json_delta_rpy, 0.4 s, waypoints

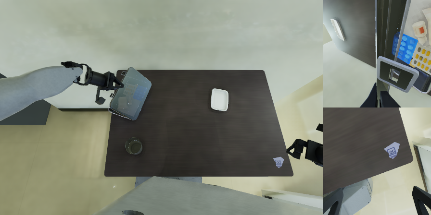R 279 -448 205, 9 -2 -100, -25 -97 0, 89. L 499 304 164, 19 -71 -68, 14 70 -70, 2. Base. Head 8 69. Camera 153 67 826, 37 5 -93, 13 -99 0

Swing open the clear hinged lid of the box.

{"right": {"position": {"x": 0.6, "y": -0.7, "z": 0.4}, "rotation": {"roll": -0.1, "pitch": 0.0, "yaw": 0.0}}, "left": {"position": {"x": -5.9, "y": -31.1, "z": 20.0}, "rotation": {"roll": 15.3, "pitch": -2.7, "yaw": -0.9}, "grip": 0.00}}
